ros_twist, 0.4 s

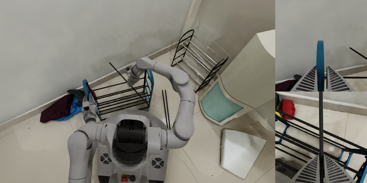R 521 65 418, 17 17 -97, 72 -69 0, 8. L 331 360 539, 88 34 -34, 37 -93 0, 22. Camera -154 -24 1618, 46 2 -89, 8 -100 2

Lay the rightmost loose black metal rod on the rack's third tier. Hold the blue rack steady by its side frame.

right_twist: {linear: {x: 0.005, y: 0.005, z: -0.110}, angular: {x: -0.09, y: 0.09, z: 0.00}}
right_gripper: {position: 0.000}
left_twist: {linear: {x: 0.000, y: 0.000, z: 0.000}, angular: {x: 0.00, y: 0.00, z: 0.00}}
left_gripper: {position: 0.000}
